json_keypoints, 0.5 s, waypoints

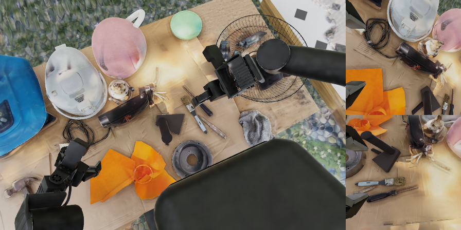R 346 -152 142, 4 43 -90, 6 -90 -42, 79. L 323 286 155, 42 -26 -87, -77 -61 -19, 93. Camera 162 41 965, 21 -9 -97, -39 -92 0
{"right": {"points": [340.7, -202.7, 250.4, 342.6, -106.9, 162.8, 348.5, -196.3, 121.0]}, "left": {"points": [272.3, 317.4, 259.5, 279.0, 251.2, 144.6, 366.4, 320.1, 165.9]}}

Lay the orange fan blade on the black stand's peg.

{"right": {"points": [366.2, -278.8, 254.6, 360.9, -172.1, 180.6, 371.4, -255.8, 126.8]}, "left": {"points": [243.5, 266.8, 251.2, 233.4, 213.0, 130.4, 330.3, 266.6, 151.0]}}
